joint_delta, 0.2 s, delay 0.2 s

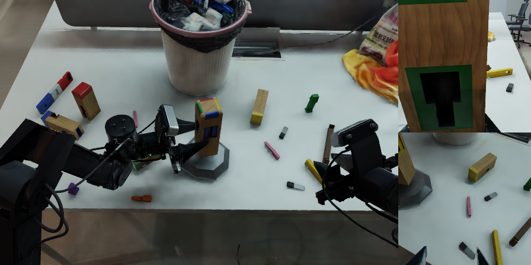R joints 2 53 47 -29 -20 -14, 307 -224 214, 72 38 -58, 47 -88 0, 38. L joints -19 123 55 67 53 2, 420 22 122, 32 -95 -1, -95 -32 1, 48. Camera -2 12 716, 58 2 -81, 6 -100 2

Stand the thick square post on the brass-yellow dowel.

R500500500500500500501 L500513502513499500486
